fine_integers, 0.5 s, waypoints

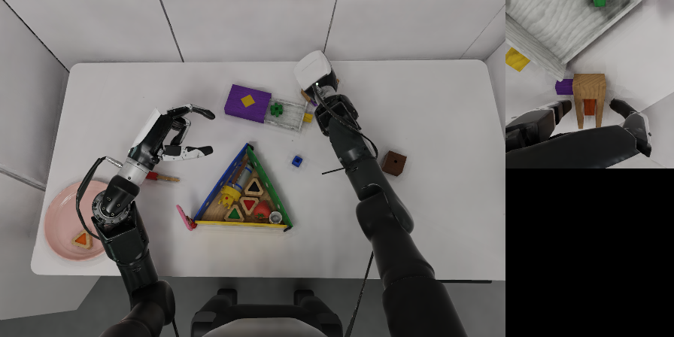R 652 -161 20, 23 -36 -90, 85 53 0, 51, tips -13 116 173, -11 190 169, -14 119 104, -35 126 109, -55 129 107. L 438 98 214, -1 -97 -25, 95 -8 29, 52, tips 3 113 176, 2 188 172, 10 120 106, 31 124 110, 49 127 105. Camera 150 -7 849, 32 2 -95, -2 -100 -3
65181,-16121,1970,13216,23958,-2942,5127,-1304,11613,17252,-1057,19023,16916,-1368,11914,10416,-3466,12562,10910,-5458,12933,10652,43838,9756,21430,15520,11303,-8815,5237,348,11331,17643,170,18827,17241,1036,12035,10649,3065,12384,11016,4867,12750,10489

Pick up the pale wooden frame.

65112,-16012,1555,13208,23983,-2993,0,-1196,12428,17113,-952,18309,16868,-1368,11914,10416,-3466,12562,10910,-5458,12933,10649,43835,9743,21432,15527,11308,-8811,5974,345,11384,17636,166,18773,17239,1036,12035,10649,3065,12384,11016,4867,12750,10488
